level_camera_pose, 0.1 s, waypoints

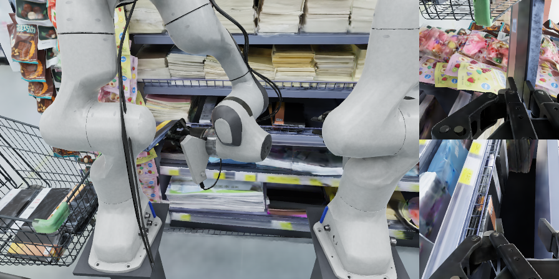R 339 582 856, -65 23 72, -14 -97 19, 46. L -160 540 765, -82 23 52, -20 -97 12, 13. Camera 700, -3 59 81, 100 5 0
R585646464435523572486403519046 L460635441418523552480403512013

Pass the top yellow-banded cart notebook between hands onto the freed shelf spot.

R583645458426516565488401512046 L470631444429518568487402512000
